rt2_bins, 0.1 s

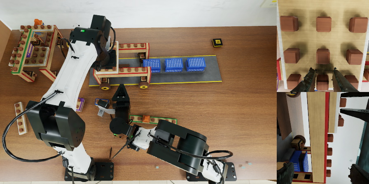R 321 113 131, 100 3 -1, 1 -1 100, 65. L 418 178 172, 23 1 -97, 4 -100 0, 21. Camera 60 36 785, 36 1 -93, 0 -100 -1

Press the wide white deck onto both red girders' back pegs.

0 128 128 128 128 128 128 78 128 128 133 128 128 128 199
